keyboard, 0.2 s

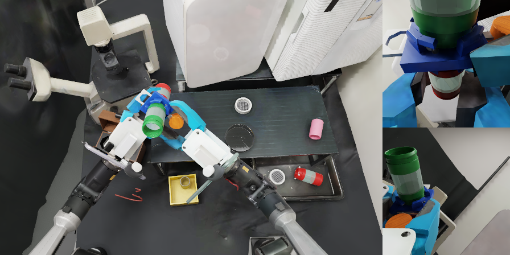R -63 542 268, -76 -35 55, 61 -68 41, 63. L -79 561 335, 66 -32 68, 69 62 -37, 33. Camera 910, 0 92 40, 100 0 0

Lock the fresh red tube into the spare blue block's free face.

R> d1 r1 k1 j1 x41 L> f1 z25
